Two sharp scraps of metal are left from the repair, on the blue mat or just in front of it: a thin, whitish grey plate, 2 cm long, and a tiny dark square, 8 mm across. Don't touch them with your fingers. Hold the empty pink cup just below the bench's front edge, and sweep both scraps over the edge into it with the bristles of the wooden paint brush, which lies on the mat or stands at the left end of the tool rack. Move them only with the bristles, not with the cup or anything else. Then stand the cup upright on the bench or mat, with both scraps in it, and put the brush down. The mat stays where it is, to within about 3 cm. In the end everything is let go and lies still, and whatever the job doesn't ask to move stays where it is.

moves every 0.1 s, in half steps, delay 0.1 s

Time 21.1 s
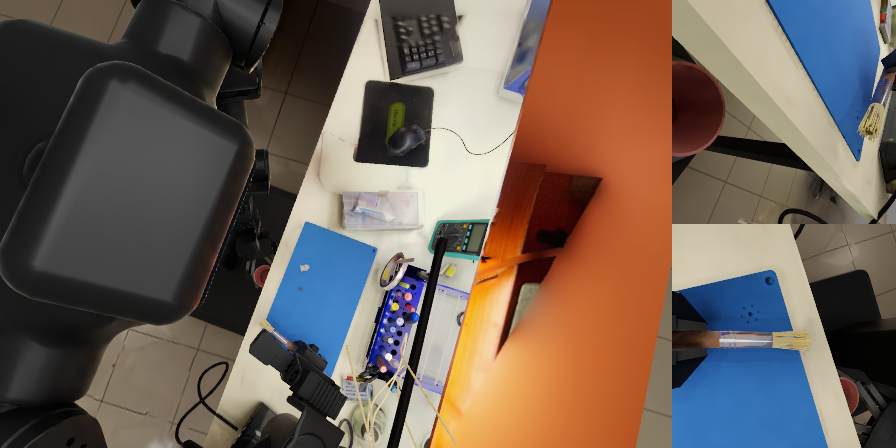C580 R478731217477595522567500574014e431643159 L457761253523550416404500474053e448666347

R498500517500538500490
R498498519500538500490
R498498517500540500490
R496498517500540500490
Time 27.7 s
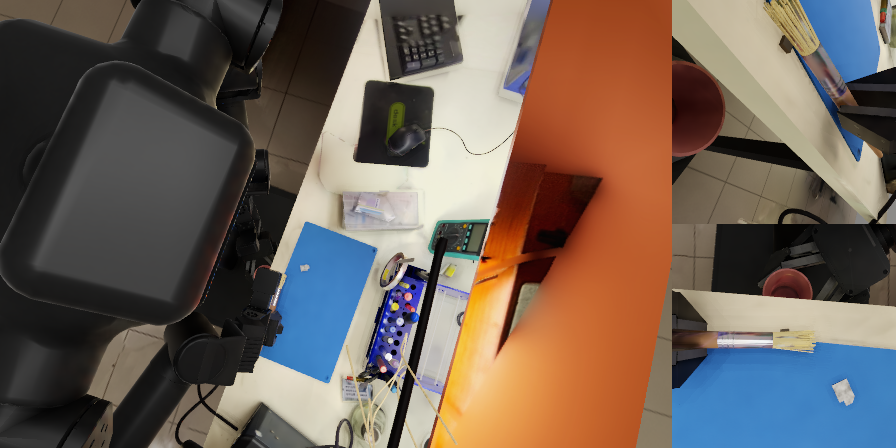C580 R463735234505599514597498474014e407654175 L457761253523550416404500474053e448666347

R496502501
R496502501
R496502501
R496502501
R496502501
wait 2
R487500505496500501490
R475500508492500502490
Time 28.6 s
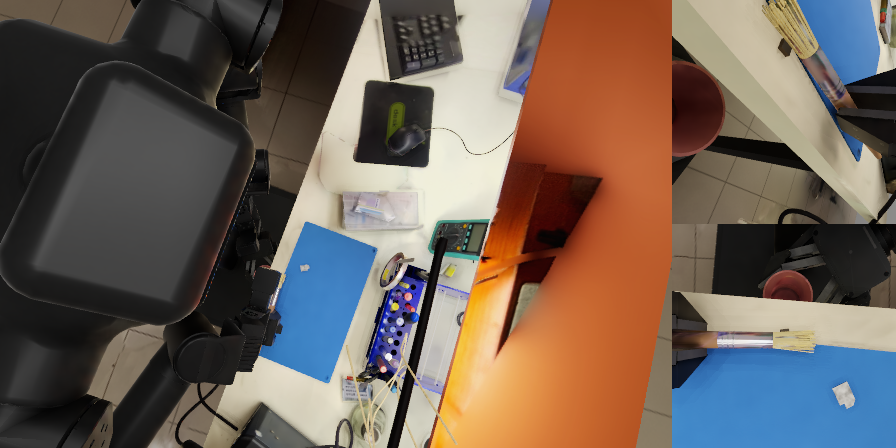C580 R461735235505599513596499474014e407655176 L457761253523550416404500474053e448666347

R472500513490500502490
R485500508
R484500510496500501490
R481498506e479504517
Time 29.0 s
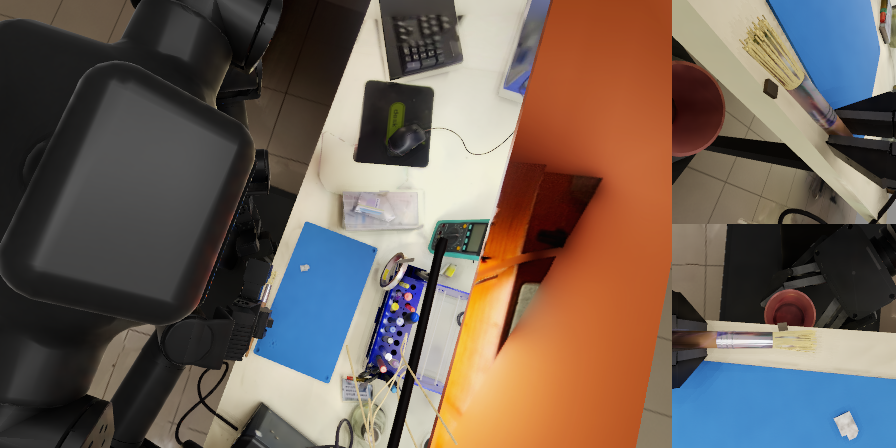C580 R457735236504600508596499473014e406656179 L457761253523550416404500474053e448666347

R474498510496500501490e474504520
R481500506
R491492504
R498480500
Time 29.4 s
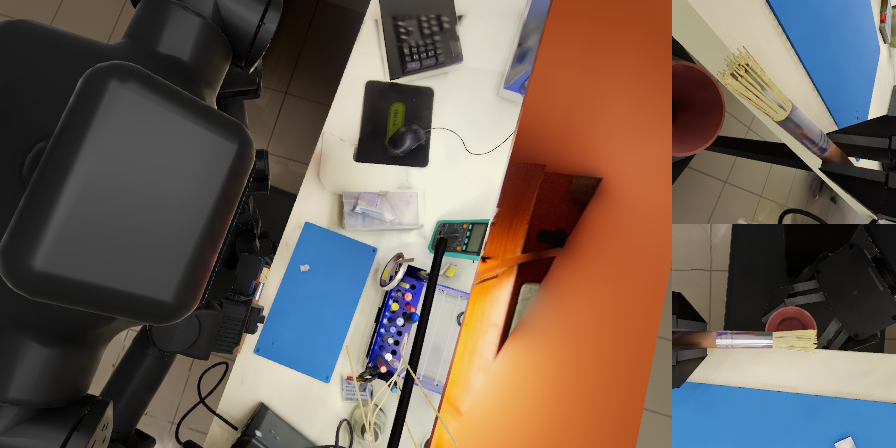C580 R452735238502600506596499473014e403657181 L457761253523550416404500474053e448666347

R504472499e485498506
R511470495e483498506
R511470495
R514468499
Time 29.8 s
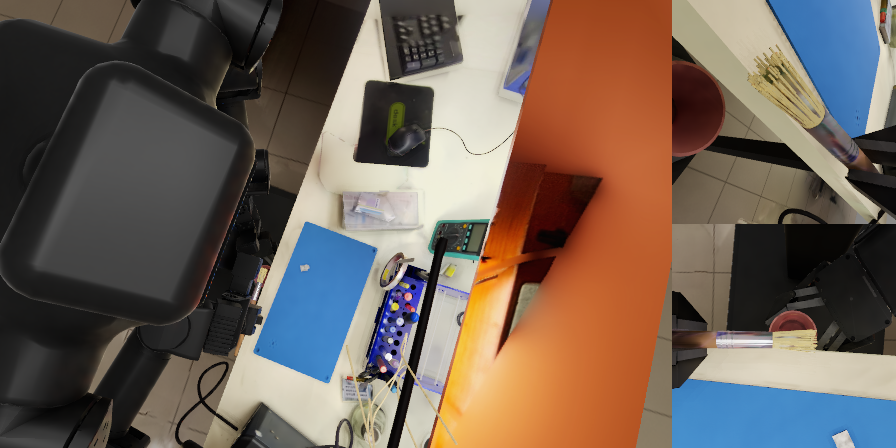C580 R452730238502600506596500474014e402656181 L457761253523550416404500474053e448666347

R516468496
R516470496e487498507
R515470494e480498511
R511470495
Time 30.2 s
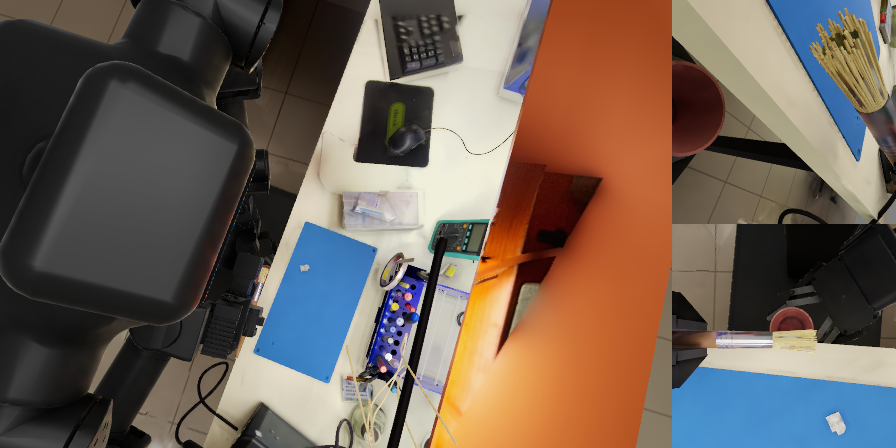C580 R454725237502600506597499474014e402656182 L457761253523550416404500474053e448666347

R510480498
R510492498
R507496496
R508496498
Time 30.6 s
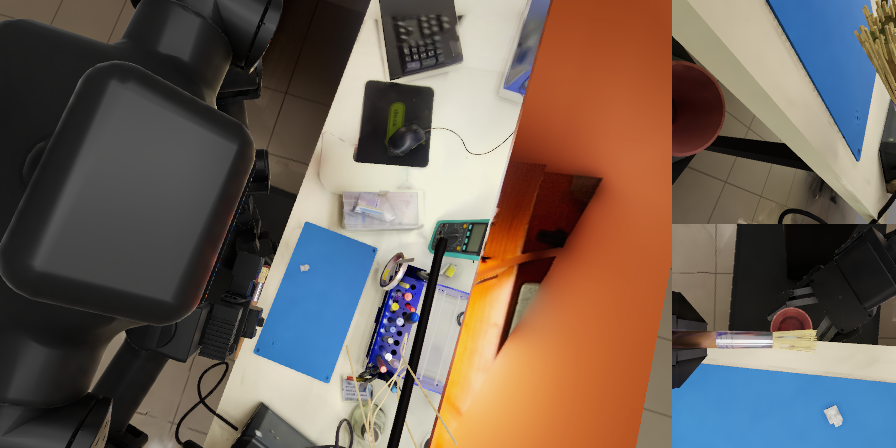C580 R454722237502600506596500474014e400656182 L457761253523550416404500474053e448666347

R508496498
R507498496
R506498499
hold
hold
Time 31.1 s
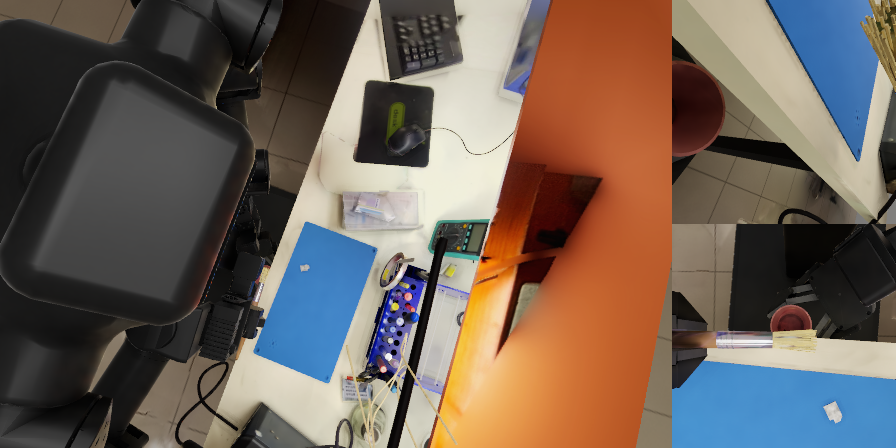C580 R455722237503600506596499474014e401656182 L457761253523550416404500474053e448666347

hold
hold
Re502500500
R505502503e506502499
R510506506504498499490e512502497
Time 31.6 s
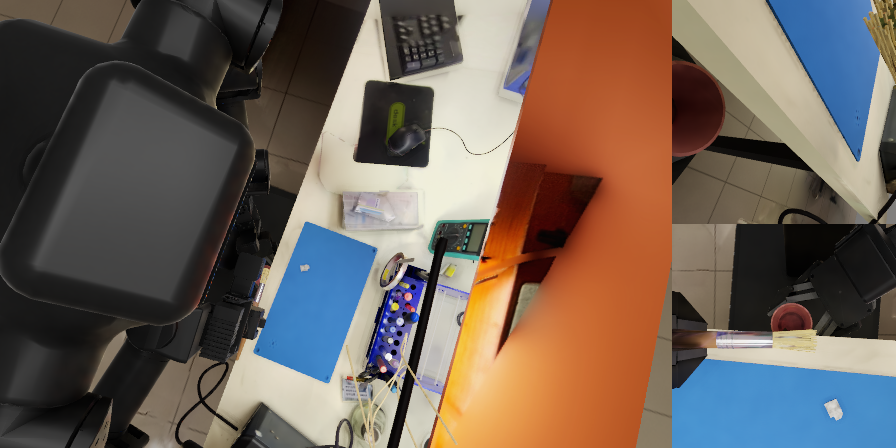C580 R456721237503600506596498473014e402657182 L457761253523550416404500474053e448666347

R514510509e515502494
R520508508504498499490e521504493
R523512511506498499490e525504492
R529514512507498496490e529504491
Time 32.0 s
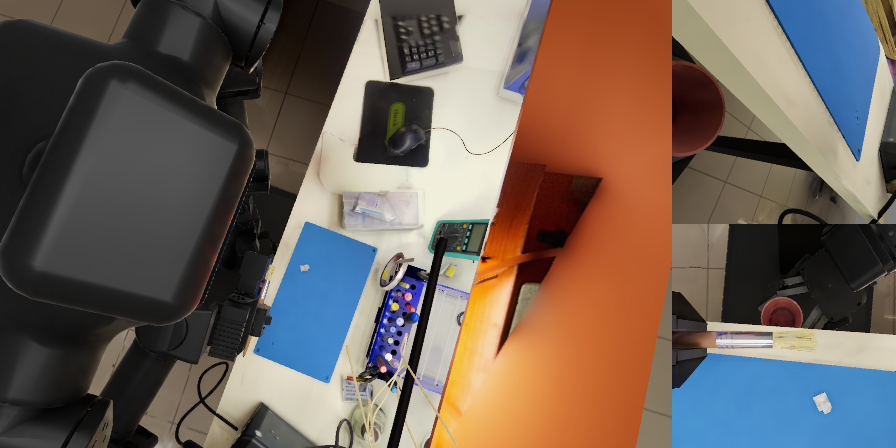C580 R459724239504599510597499474014e405657181 L457761253523550416404500474053e448666347

R532514513507498496490e535504490
R534514513505498497490e539506489
R536514514505498497490e543504490
R537514516507500496490e547504489
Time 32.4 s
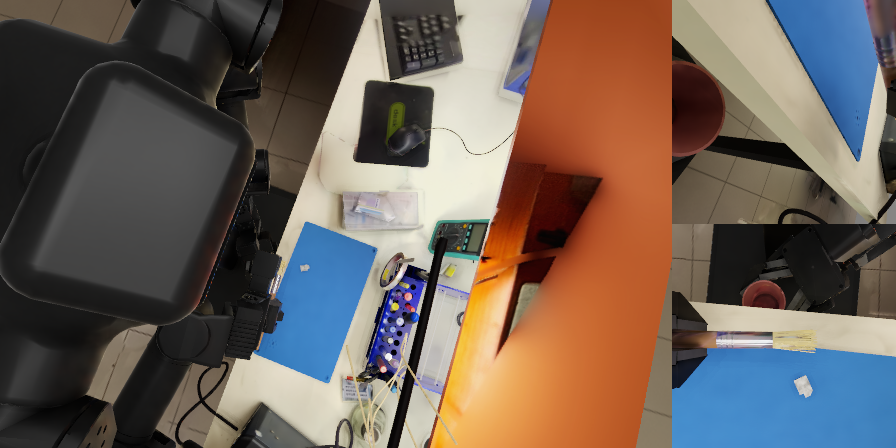C580 R465726242506599515597498475014e411658179 L457761253523550416404500474053e448666347

R536512514507500496490e548500487
R536510512505498497490e550500486
R536510512503498497490e553498488
R535510510504498499490e555496487
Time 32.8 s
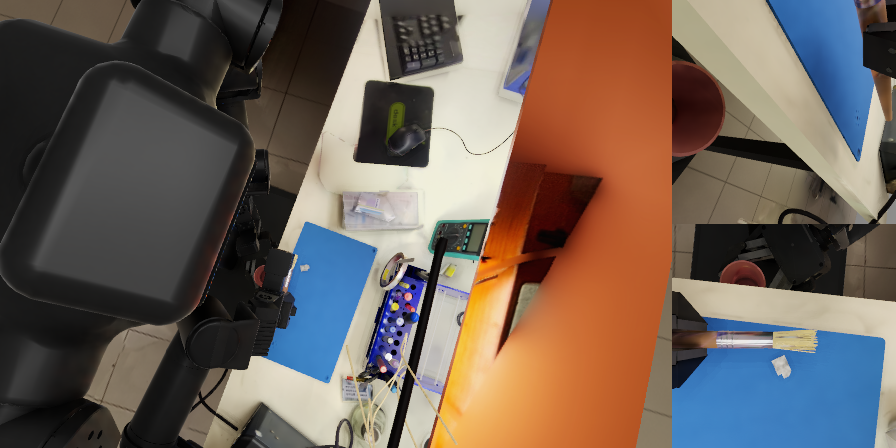C580 R471729245507598520597498475014e421658177 L457761253523550416404500474053e448666347

R533508509e554492485
R531506503e556490485
R527504502e554486485
R526502498e552484484
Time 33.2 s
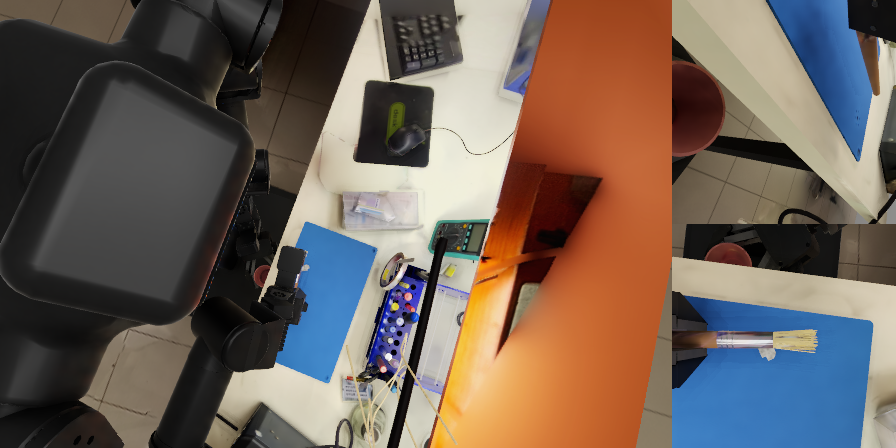C580 R477730248507597522597499475014e431657175 L457761253523550416404500474053e448666347

R524502497e550480484
R521500493e550478484
R518498488496498501490e548478485
R517496486e546476487
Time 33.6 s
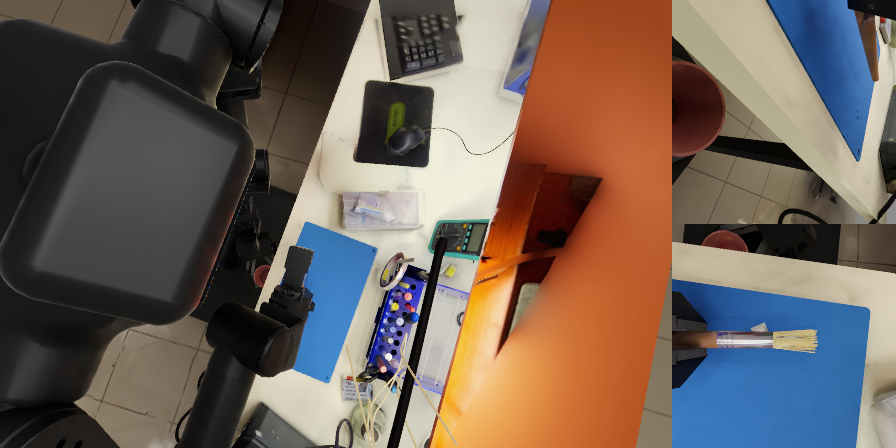C580 R480731247506597522597499476014e442653172 L457761253523550416404500474053e448666347

R515494484494498499490e542476488
R512494483494500499490e541476491
R509492484494500501490e537476491
R510492483e533478492
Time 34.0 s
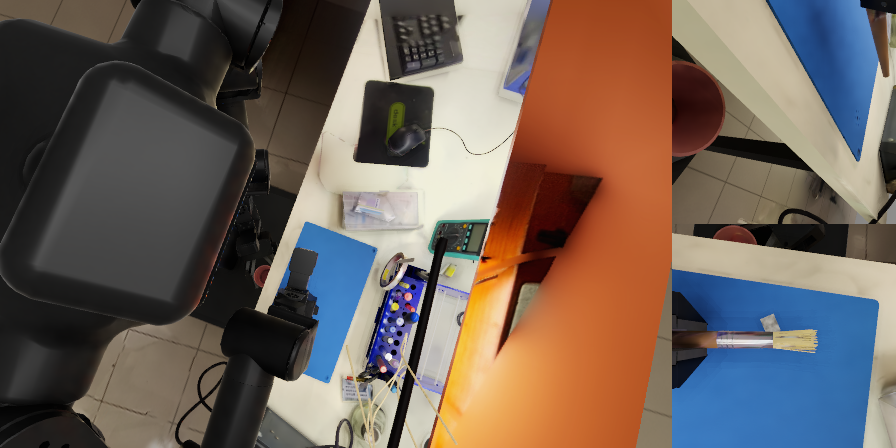C580 R481729245505598519597499476014e449649170 L457761253523550416404500474053e448666347

R509492484494498499490e529480493
R506494482494498499490e525482494
R503494487494500501490e521484495
R504494489e518486496
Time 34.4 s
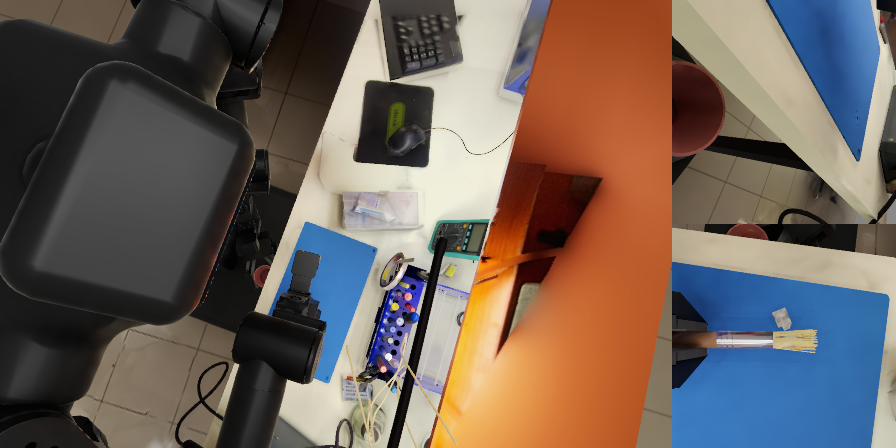C580 R482728242505599515597499477014e455645169 L457761253523550416404500474053e448666347

R504496491e512490497
R501498494e505494497
R499502494e502498500
R497502495
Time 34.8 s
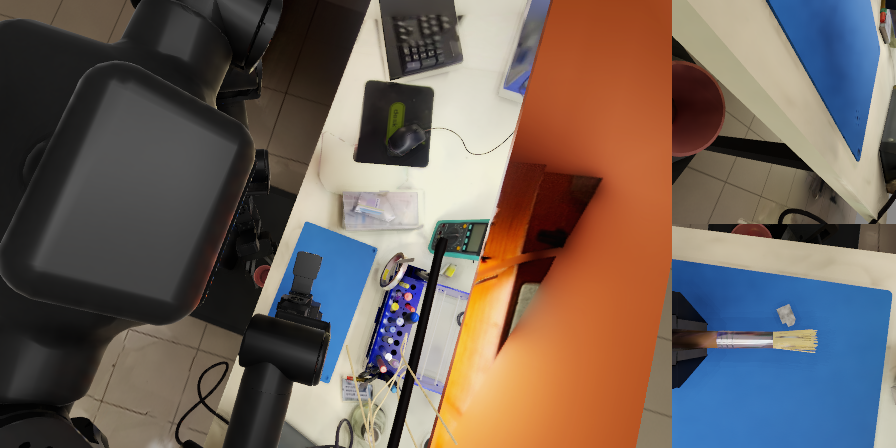C580 R483727241505599515597499477014e457644168 L457761253523550416404500474053e448666347

R497502497
R499502496
hold
hold
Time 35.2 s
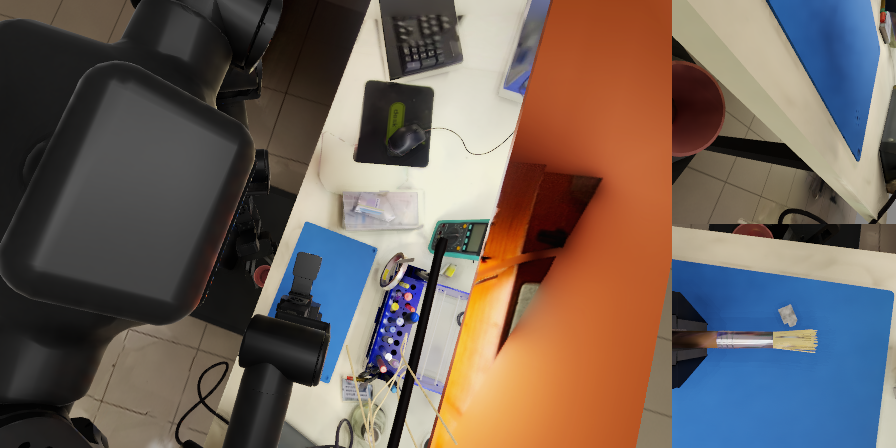C580 R483727241505599514597499477014e457644169 L457761253523550416404500474053e448666347

R499512496494500501490 L501500504
R499524496490500502490 L504500509
R498530500490498502490 L505500513
R496526501492498502490 L505500511
R496526501490500502490 L506500515
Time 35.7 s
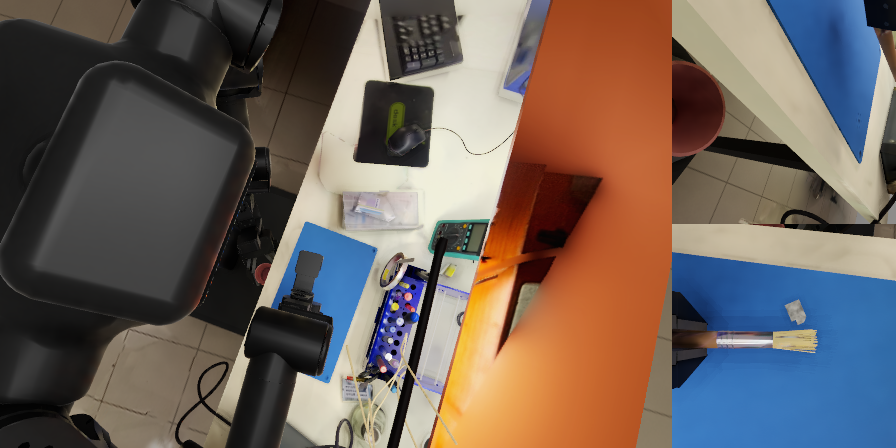C580 R483732239503600508597498477014e459646172 L458761255523550416403500474053e448665349

R499526504488500503490e528508531 L507498521
R488516511493500504490e521510528 L507500523
R482504510494500501490 L506500519
R472500513495500503490 L506500515
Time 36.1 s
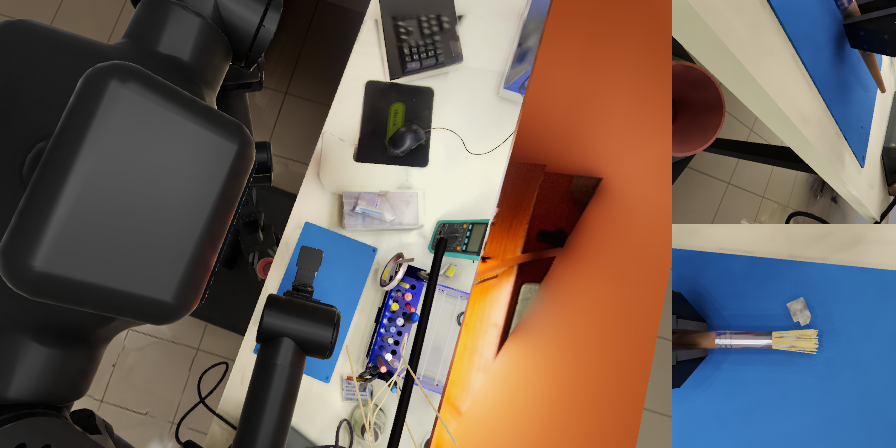C580 R482735240503600501597498477014e462648176 L459761258523550416403500474053e449665351

R463500517495498505490 L506500515
R478500513 L505500513
R481500508496500501490 L505500513
R481500506 L503498512
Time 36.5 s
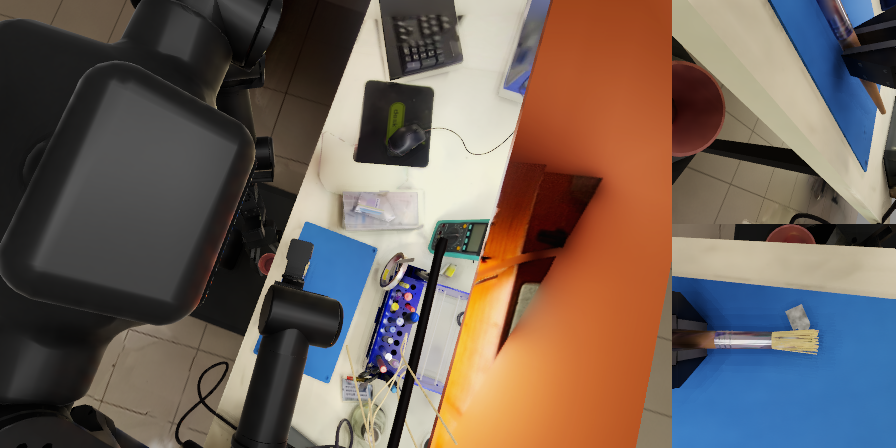C580 R476735242501600498597499477014e463649179 L460761260523550416403500474053e449664352

R483502508496500501490 L503498512
R483502508496500501490e516498515 L502500510
R481502508497498503490e516498515 L504500509
R489500505 L504500509
